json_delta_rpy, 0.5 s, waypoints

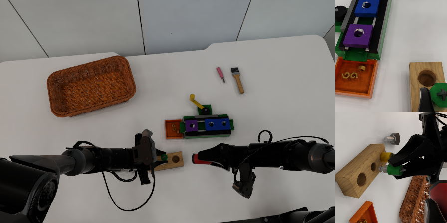R 202 -84 182, 21 87 -45, 17 41 89, 26. L 239 28 84, 3 -79 -61, -100 -3 -1, 19. Camera 76 34 846, 38 -6 -92, -14 -99 0

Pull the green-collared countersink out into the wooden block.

{"right": {"position": {"x": 0.2, "y": -0.1, "z": -0.1}, "rotation": {"roll": 0.0, "pitch": 0.0, "yaw": 0.1}, "grip": 0.00}, "left": {"position": {"x": -0.9, "y": 1.8, "z": -5.9}, "rotation": {"roll": 1.0, "pitch": 0.9, "yaw": -0.3}, "grip": 0.00}}
